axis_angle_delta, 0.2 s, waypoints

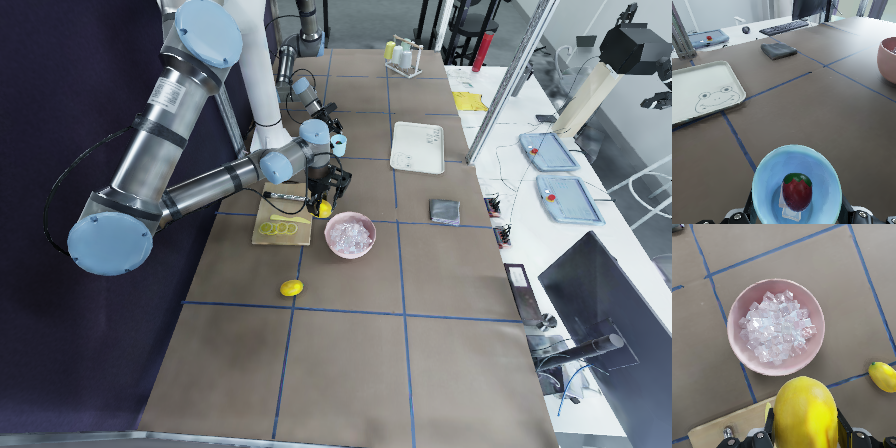R 288 -531 248, 0 -1 -100, -33 -94 1, 58. L 320 -16 100, 57 -42 -71, -59 -81 0, 73. Camera 382 -1137 1019, -4 57 -82, 100 6 -1

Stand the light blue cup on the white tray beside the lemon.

right position: 1.3 1.0 1.5; rotation: 0.02 -0.01 1.00 0.8; gripper: 1.8
left position: 0.0 0.1 1.9; rotation: 0.68 -0.67 -0.29 0.2; gripper: 7.2
